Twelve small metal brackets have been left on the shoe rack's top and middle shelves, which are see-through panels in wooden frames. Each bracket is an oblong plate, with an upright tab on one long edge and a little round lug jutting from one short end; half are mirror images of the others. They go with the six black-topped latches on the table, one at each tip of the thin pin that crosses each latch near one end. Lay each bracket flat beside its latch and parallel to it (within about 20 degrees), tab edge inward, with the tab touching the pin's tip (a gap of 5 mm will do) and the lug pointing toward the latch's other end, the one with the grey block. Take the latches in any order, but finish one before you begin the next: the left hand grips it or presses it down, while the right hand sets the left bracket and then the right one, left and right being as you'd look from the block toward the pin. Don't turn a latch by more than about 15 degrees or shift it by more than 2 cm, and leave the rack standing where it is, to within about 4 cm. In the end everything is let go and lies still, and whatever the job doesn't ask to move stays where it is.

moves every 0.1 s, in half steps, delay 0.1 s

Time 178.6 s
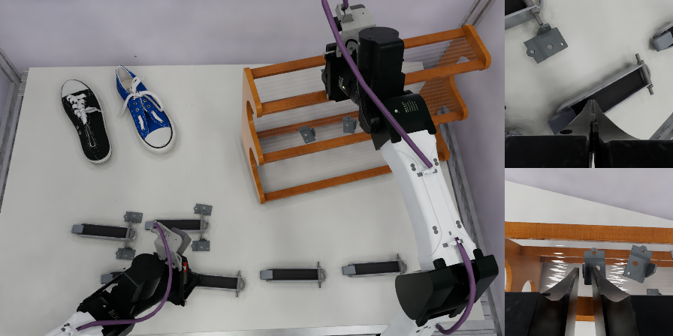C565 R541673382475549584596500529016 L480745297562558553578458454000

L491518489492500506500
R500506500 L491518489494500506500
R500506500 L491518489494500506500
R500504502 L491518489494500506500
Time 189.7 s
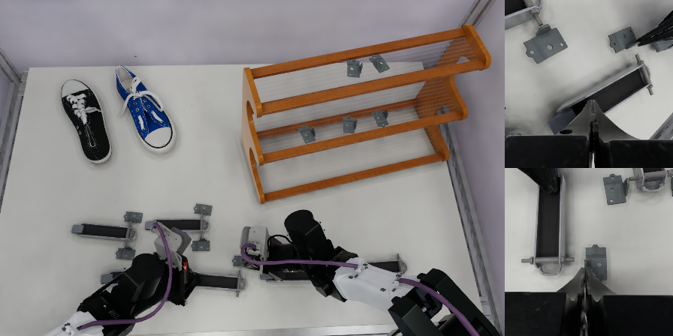C565 R503745303414551507511505599002 L480745297562558553578458454000

R494498504 L493514490494500506500
R494498500 L493514490494500506500
R494498496 L490514491494500506500
R496500492 L490514491494500506500
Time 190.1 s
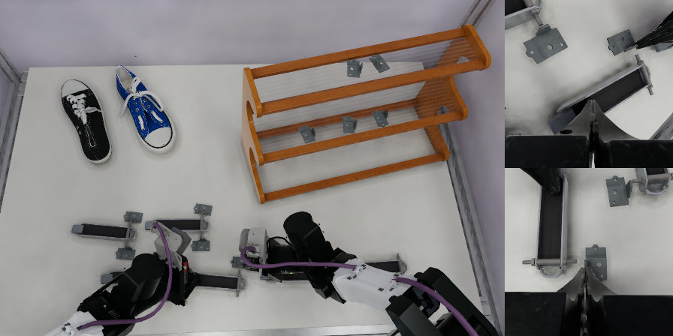C565 R502745302413550506510504599002 L480745297562558553578458454000

R499500490502504500499 L490514491494500506500
R500500496 L493514490494500506500
R502500500498506498499 L493514490494500506500
R504500502498506500499 L493514490494500506500
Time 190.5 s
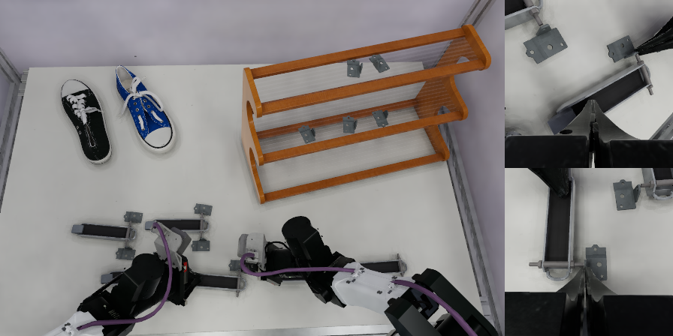C565 R501745300413549506508502600002 L480745297562558553578458454000

R504500502498506500499 L490514491494500506500
R504500502498506500499 L490514491494500506500
R504500502498506500499 L492514492494500506500
R504500502 L493514490494500506500
R504500502 L493514490494500506500
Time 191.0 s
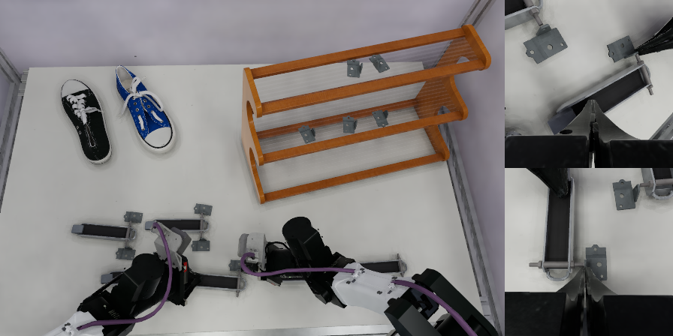C565 R501745300413548506509503600002 L480745297562558553578458454000

L493514490494500506500
L490514491494500506500
L490514491494500506500
L492514492494500506500
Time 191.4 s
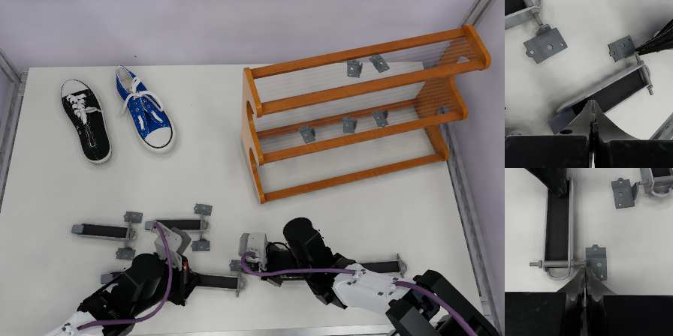C565 R501745300413549507510504599002 L480745297562558553578458454000

L493514490494500506500
R500500502500500498514 L492514492494500506500
R500500502500500498511 L493514490494500506500
R500500500500500498509 L492514492494500506500
R498496502 L493514490494500506500
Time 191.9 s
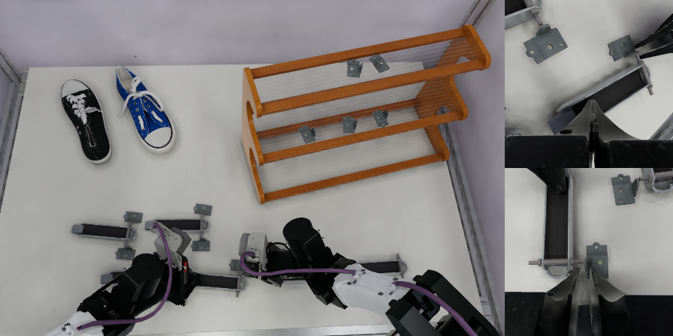C565 R502746300414550508511504599013 L480745297562558553578458454000

R496492504 L493514490494500506500
R494492504 L493514490494500506500
R504484504 L490514491494500506500
R514476505 L490514491494500506500
